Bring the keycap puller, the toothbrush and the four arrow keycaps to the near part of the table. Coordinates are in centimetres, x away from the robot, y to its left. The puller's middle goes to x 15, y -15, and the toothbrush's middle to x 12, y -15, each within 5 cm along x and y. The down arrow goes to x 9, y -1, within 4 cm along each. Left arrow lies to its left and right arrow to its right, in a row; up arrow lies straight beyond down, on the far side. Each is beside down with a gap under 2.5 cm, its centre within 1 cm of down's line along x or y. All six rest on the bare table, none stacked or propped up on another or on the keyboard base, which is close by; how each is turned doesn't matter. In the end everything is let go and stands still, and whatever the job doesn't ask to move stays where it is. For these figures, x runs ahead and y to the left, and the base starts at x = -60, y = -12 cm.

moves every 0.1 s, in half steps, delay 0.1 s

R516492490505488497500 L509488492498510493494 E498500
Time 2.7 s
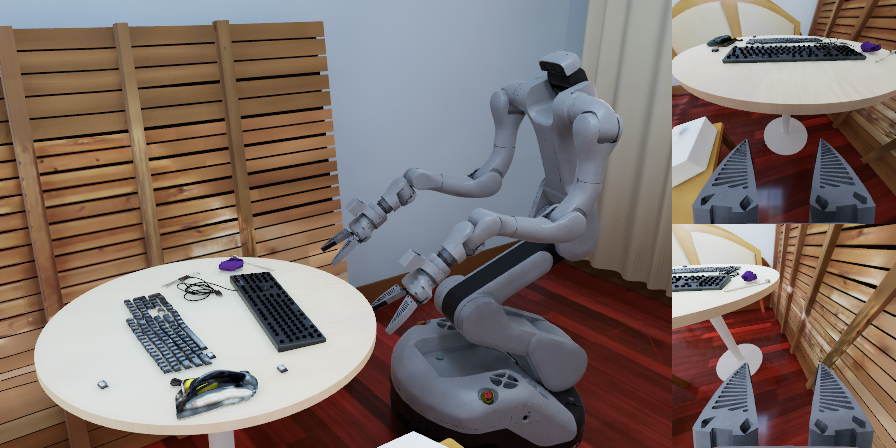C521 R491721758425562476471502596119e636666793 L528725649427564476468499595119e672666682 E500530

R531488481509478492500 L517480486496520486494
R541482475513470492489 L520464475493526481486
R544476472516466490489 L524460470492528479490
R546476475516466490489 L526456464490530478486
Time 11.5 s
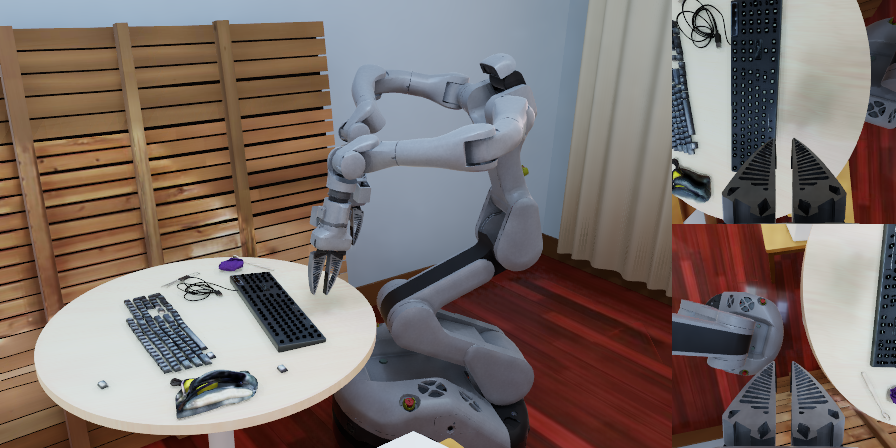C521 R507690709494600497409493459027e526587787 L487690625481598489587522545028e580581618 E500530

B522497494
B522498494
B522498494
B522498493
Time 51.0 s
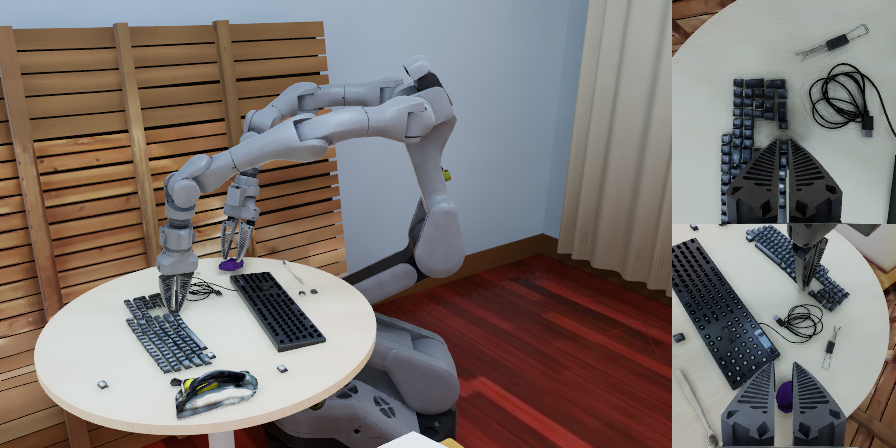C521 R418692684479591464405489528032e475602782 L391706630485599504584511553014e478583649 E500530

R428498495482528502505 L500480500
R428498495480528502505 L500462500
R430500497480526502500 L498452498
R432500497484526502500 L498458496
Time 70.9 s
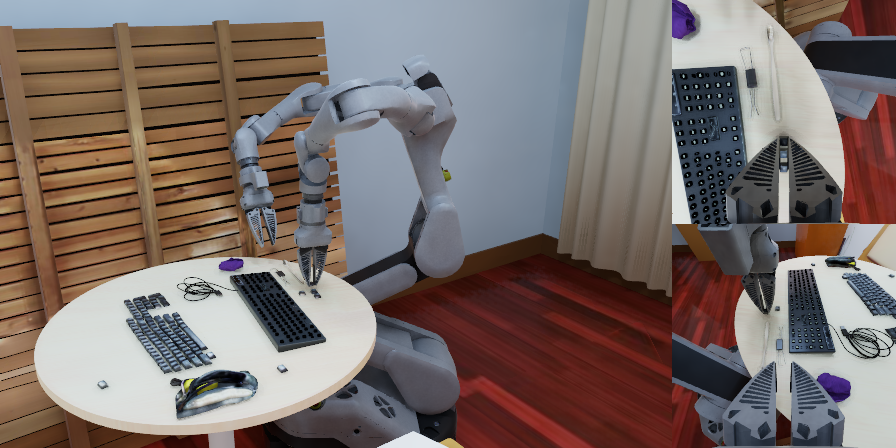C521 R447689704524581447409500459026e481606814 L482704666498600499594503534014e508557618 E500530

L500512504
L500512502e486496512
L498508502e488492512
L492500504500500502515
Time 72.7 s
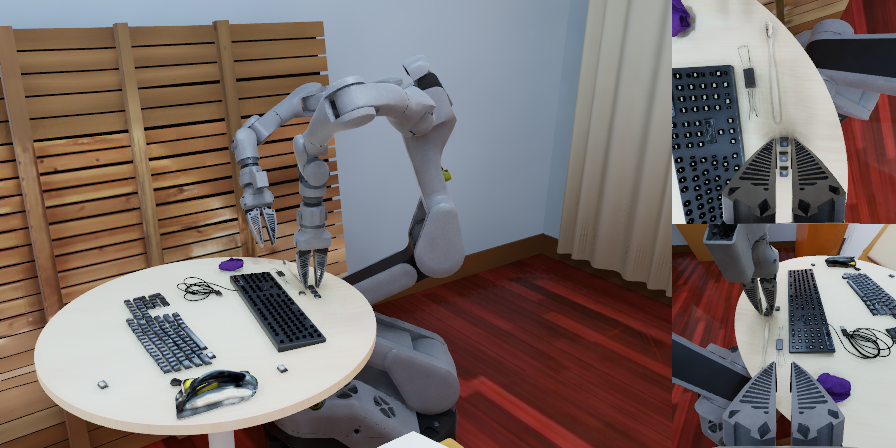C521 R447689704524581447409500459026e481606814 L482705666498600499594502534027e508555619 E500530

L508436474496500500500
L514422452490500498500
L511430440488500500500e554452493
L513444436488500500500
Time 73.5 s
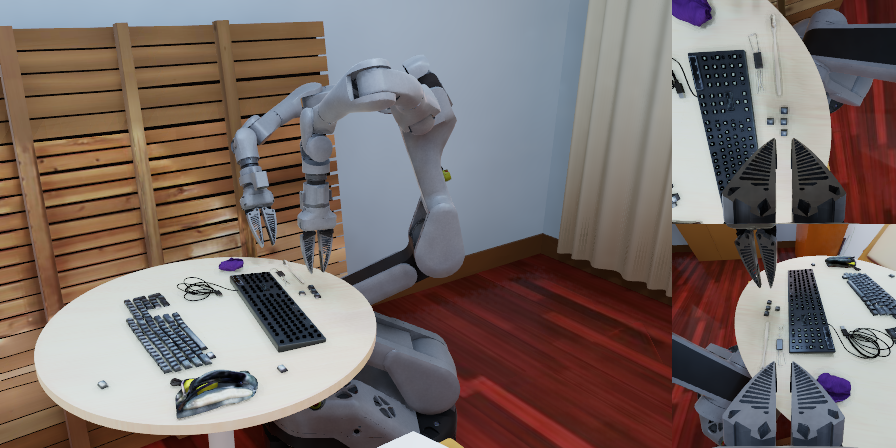C521 R447689704524581447409500459026e481606814 L486688655500600491594503534027e519546617 E500530

L500498496
L500500496
L500500496
hold
hold
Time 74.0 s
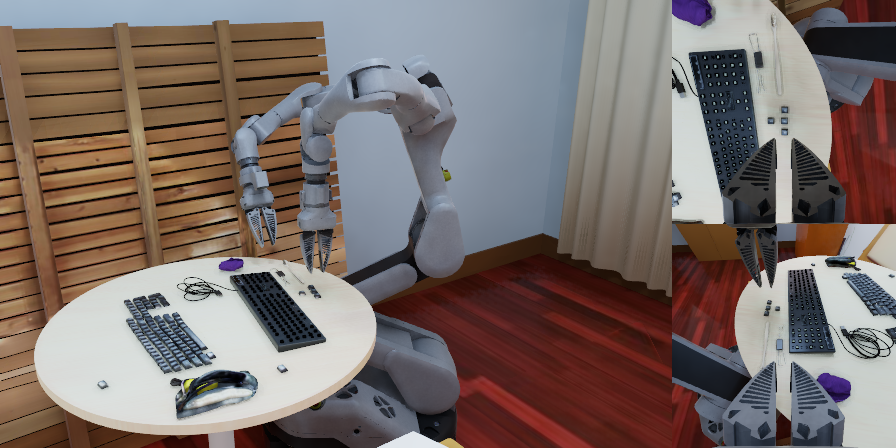C521 R447689704524581447409500459026e481606814 L486688654500600491594503533027e519545617 E500530

hold
hold
hold
hold
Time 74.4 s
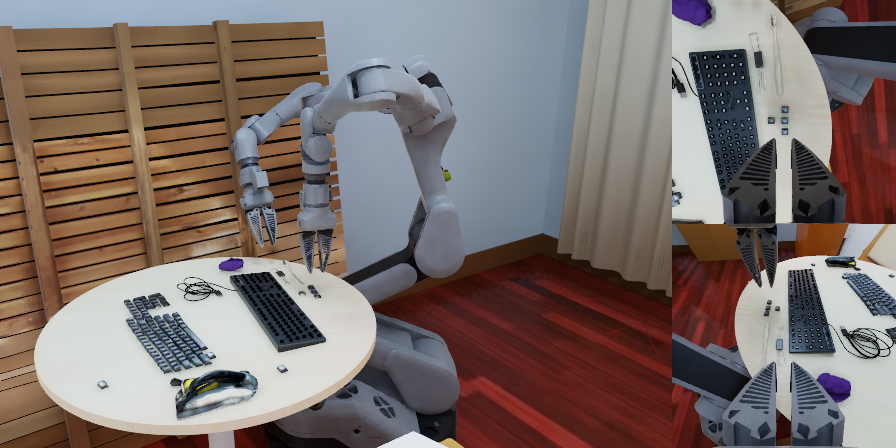C521 R447689704524581447409500459026e481606814 L486688654500600491594503533027e519545617 E500530

hold
hold
hold
hold
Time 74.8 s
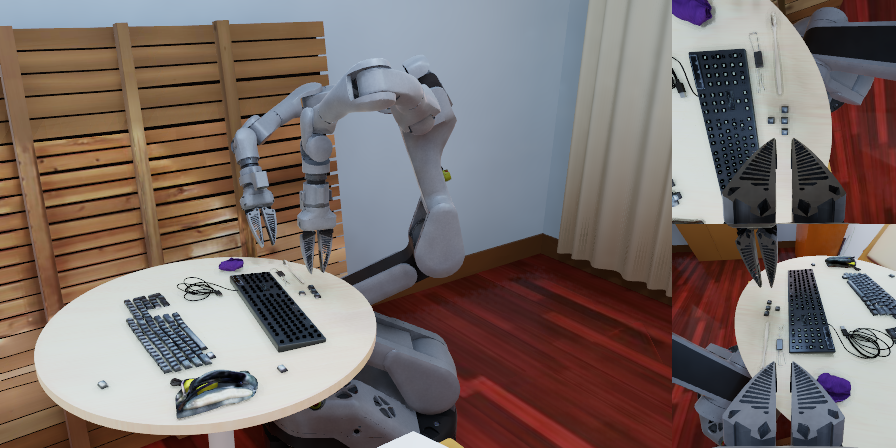C521 R447689704524581447409500459026e481606814 L486688654500600491594503533027e519546617 E500530

hold
hold
hold
hold
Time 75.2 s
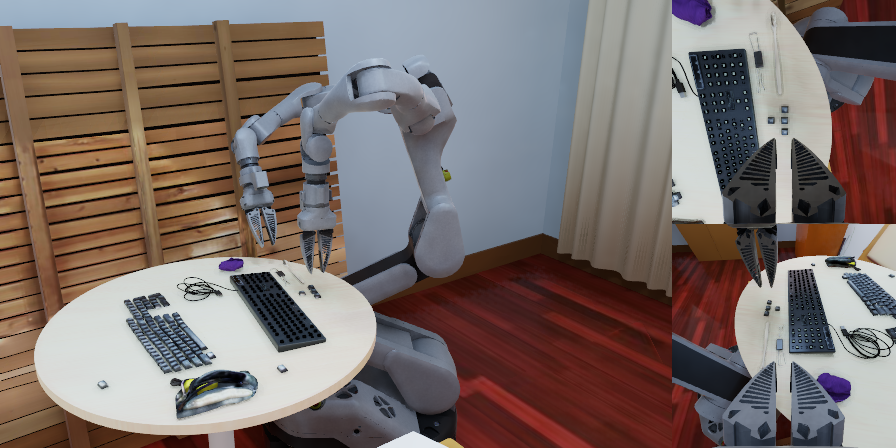C521 R448689704524581447409500459026e481606814 L486688654500600491594503533027e519546617 E500530

done
